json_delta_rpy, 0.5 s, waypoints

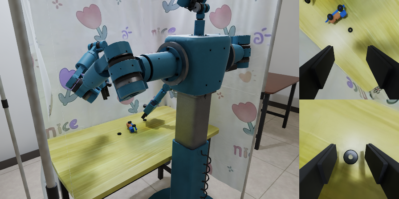R 521 -108 36, 51 24 -82, 42 -91 0, 42. L 517 197 261, -15 -15 -98, -72 70 0, 46. Camera -600 785 689, 72 -60 -34, -64 -77 0

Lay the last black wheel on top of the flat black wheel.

{"right": {"position": {"x": -0.8, "y": -0.1, "z": -3.5}, "rotation": {"roll": 0.2, "pitch": 0.4, "yaw": 0.0}}, "left": {"position": {"x": 0.2, "y": -1.3, "z": 3.0}, "rotation": {"roll": -0.3, "pitch": -0.2, "yaw": -0.1}}}
